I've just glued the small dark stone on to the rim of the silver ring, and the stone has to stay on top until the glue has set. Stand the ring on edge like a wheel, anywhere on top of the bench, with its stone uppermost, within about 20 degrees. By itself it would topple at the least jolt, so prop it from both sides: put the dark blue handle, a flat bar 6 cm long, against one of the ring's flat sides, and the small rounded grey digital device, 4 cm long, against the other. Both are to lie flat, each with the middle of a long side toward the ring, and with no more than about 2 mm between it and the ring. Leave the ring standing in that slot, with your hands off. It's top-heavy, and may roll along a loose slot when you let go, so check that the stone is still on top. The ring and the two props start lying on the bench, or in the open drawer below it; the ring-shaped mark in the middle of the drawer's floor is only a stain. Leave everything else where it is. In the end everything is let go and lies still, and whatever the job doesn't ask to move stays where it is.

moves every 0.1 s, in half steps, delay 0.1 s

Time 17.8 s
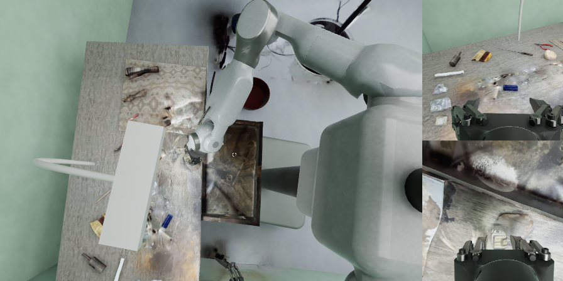C581 R472755272469594488533499406043e535640354 L496701174426558533541501591090e639660151

R499464508500504498500e491462507
R500432516502504498500
R505432568505514489500
R514448617507522481500
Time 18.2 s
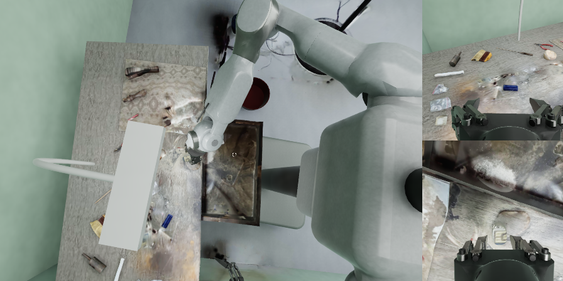C581 R474748274473596490530499405043e534634356 L496701174426558533541501591090e639660151

R510466644507528479500
R511476640505528479500e534440542
R509484624505526481500e522442529
R507486608506522483500
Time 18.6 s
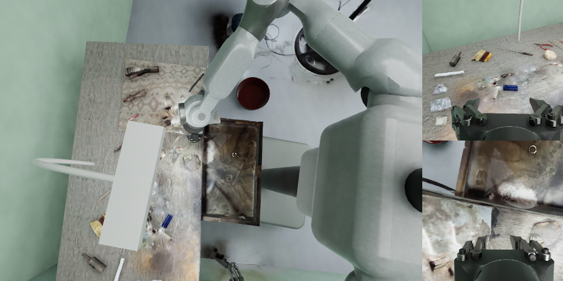C581 R479742299488599497513498401043e541625364 L496701174426558533541501591090e639660151

R504490574503514490500
R501494554503510494500
R502498526501506496500e498478500
R498498512e494480497
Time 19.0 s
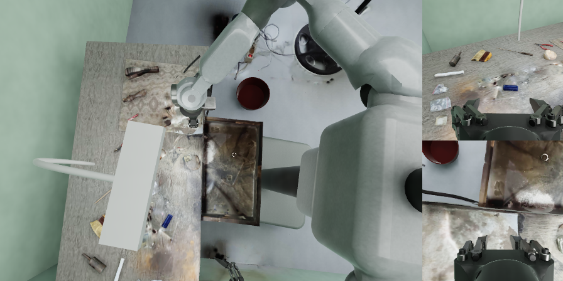C581 R481741312496600499504499400043e543620367 L496701174426558533541501591090e639660151

R497496505
hold
hold
hold
